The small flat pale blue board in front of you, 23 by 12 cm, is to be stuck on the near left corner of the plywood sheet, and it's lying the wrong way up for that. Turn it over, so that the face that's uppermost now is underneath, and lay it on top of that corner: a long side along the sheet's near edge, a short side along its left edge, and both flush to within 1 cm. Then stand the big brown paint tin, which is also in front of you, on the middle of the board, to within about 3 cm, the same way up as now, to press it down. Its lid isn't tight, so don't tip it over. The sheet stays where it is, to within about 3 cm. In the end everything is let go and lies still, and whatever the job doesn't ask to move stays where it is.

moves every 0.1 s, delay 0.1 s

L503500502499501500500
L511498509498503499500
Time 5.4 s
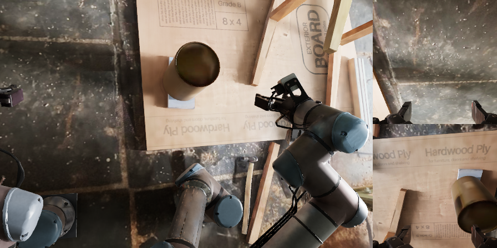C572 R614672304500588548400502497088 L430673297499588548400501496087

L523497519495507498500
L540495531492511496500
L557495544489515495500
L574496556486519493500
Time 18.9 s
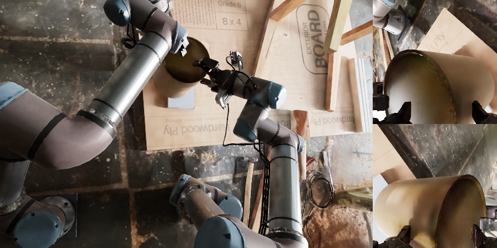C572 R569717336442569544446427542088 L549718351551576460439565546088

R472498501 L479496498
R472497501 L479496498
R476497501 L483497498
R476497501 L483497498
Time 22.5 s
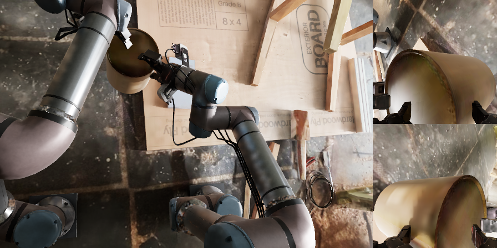C572 R522719338442568544446427542088 L503720353551576460440565546088

R490496502 L495498498
R490496502 L496498498
R491496501 L496498498
R492496501 L497498498
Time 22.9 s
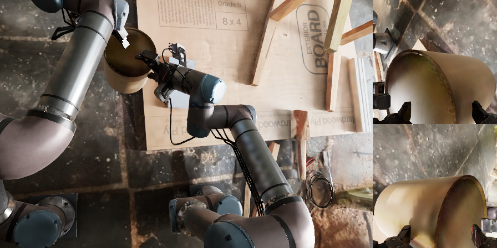C572 R520719338442568544446427542088 L501720353551576460440565546088

R492496501 L497498498
R493496502 L498498498
R493496502 L498498498
R494496502 L499498498
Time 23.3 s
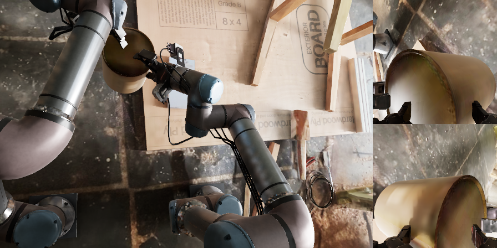C572 R518719338442568544446427542088 L499720353551576460440565546088

R494496502 L499498498
R494496501 L499498498
R494496501 L499498498
R494496501 L499498498
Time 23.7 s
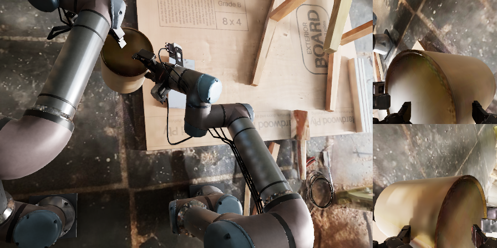C572 R517719338442568544446427542088 L498720353551576460440565546088

R494496502 L499498498
R494496502 L499498498
R494496502 L499498498
R495496502 L500498498
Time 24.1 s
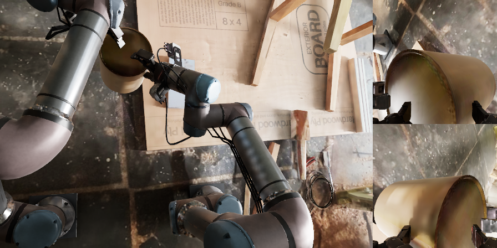C572 R516719338442568544446427542088 L497720353551576460440565546088

R496496501 L501497498
R497496501 L502497498
R497496501 L502497498
R498496501 L503497498
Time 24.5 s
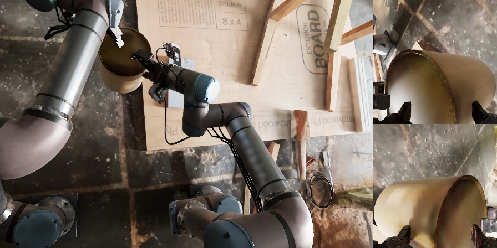C572 R516719338442568544446427542088 L496720353551576460440565546088

R498496501 L503497498
R498496502 L503497498
R498496501 L503497498
R498496501 L503497498
R498495501 L503497498
R498495501 L503497498
R498495501 L503497498
R498496501 L503497498
R498496501 L503497498
R493496502 L498498498
R487497502 L492499498
R481498502 L486500499
R477498502 L482500499
R475498502 L480500499
R474498502 L479501499
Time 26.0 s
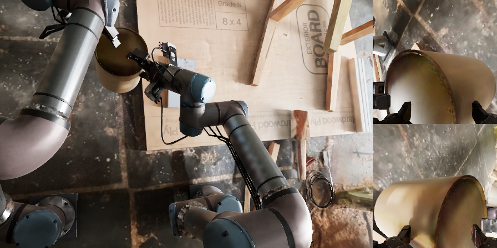C572 R512719338442568544446427542088 L493721353551576460440565546088

R473499502 L479501499
R477498502 L482501499
R477499502 L482501499
R477499502 L482501499
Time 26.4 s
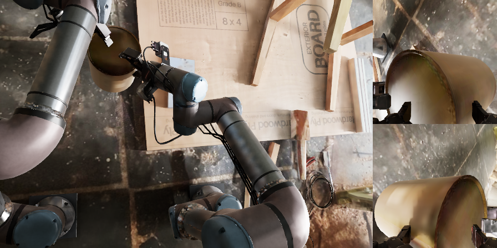C572 R506720338442568544446427542088 L487721353551576460440565547088

R476499503 L481502499
R475499503 L480502499
R474499503 L479503500
R474499503 L479503500
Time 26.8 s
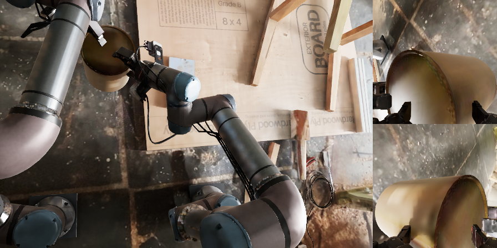C572 R501721338442569544446427542088 L482722353551576460440565547088

R473499503 L479503500
R477498502 L483503499
R477498502 L482503499
R477498502 L482503499
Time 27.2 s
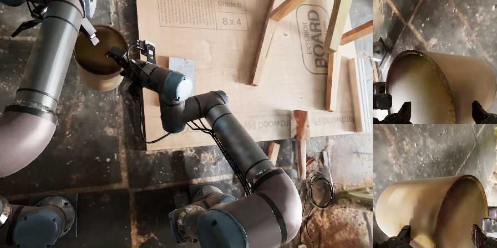C572 R496722338442569544446427542088 L476723353551576460440565547088

R476498502 L481503500
R474499503 L480503500
R474499503 L479503500
R473499503 L479503500
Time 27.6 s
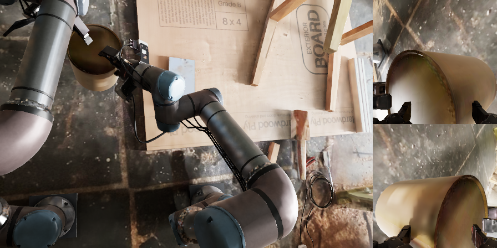C572 R491723339442569544446427542088 L471723353551576460440565547088

R473499502 L479504499
R477499502 L482503499
R477499502 L482503499
R477498503 L482503499
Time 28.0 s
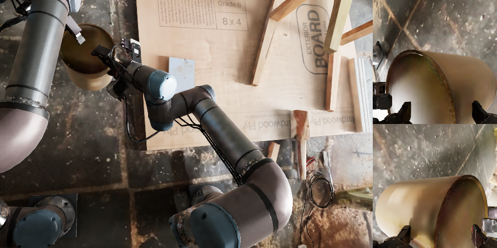C572 R485724339442569544446427542088 L466724354551576460440565547088

R476498503 L481503500
R475499503 L480503500
R474499503 L479504500
R473499503 L478504500
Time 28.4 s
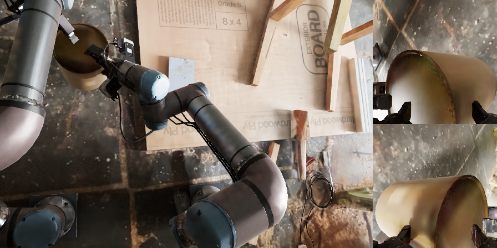C572 R480725339442569544446427542088 L460725354551576460440565547088

R473499502 L478504500
R477498502 L482503499
R477498502 L482503499
R477498502 L482503499
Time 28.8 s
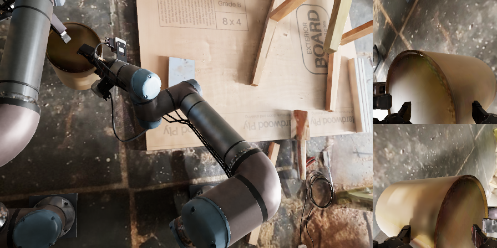C572 R474725339442569544446427542088 L455726354551576460440565547088

R476498502 L481503500
R475499503 L480503500
R474499503 L479504500
R474499503 L478504500
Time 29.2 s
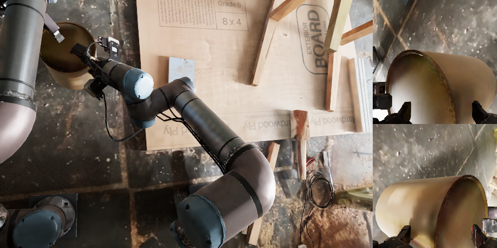C572 R469726339442569544446427542088 L450727354551576460440565547088

R473499502 L478504499
R477498502 L482503499
R477499502 L482504499
R477499502 L482504499
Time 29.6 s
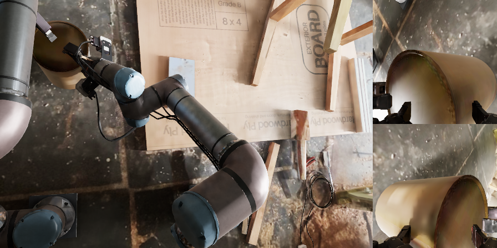C572 R463727340442569544446427542088 L444728354551576460440565547088

R476500503 L481505500
R479499503 L484504500
R481503503 L486508500
R483506502 L487512499
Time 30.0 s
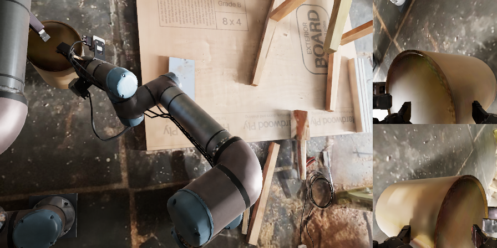C572 R458728340442569544446427542088 L439729354551576460440565547088

R487505502 L492511499
R490505502 L494510499
R492504502 L496509499
R494503502 L498508499
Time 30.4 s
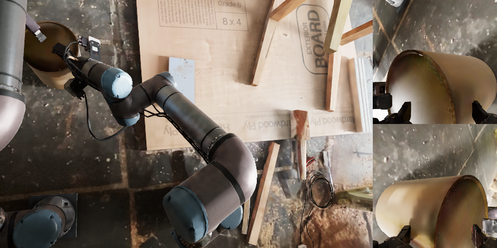C572 R455731340442569544446427542088 L436731355551576460440565547088

R496502502 L500508499
R497502501 L501507498
R498502501 L501506498
R499501501501501501500 L501505498
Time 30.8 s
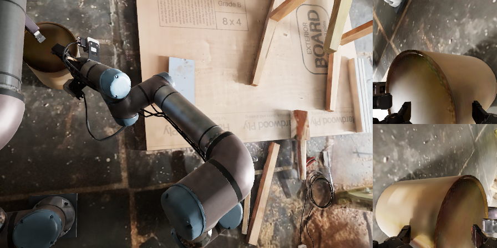C572 R454733340442569544446427542088 L435733355551576460440565547088

R500501500 L501504498
R500501500 L501503499
R500500500500500500500 L500502499500500500500
R502500499 L498501501
